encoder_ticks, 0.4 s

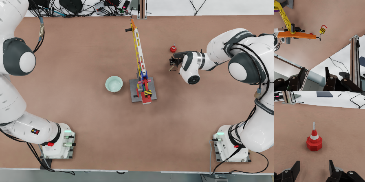R joints 34 32 -3 -125 -147 145 164, 573 -248 25, 82 10 -56, 15 -99 6, 64. L joints -20 21 7 -72 -43 108 -130, 677 201 501, 13 -66 -74, 85 46 -27, 44. Camera -124 9 1060, 38 3 -93, 2 -100 -3
2430,2416,2016,622,381,3697,3915,64,1818,2282,2126,1226,1558,3271,572,44

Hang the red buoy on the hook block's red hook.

2299,2422,2137,631,347,3639,3908,64,1818,2282,2126,1226,1558,3271,572,44
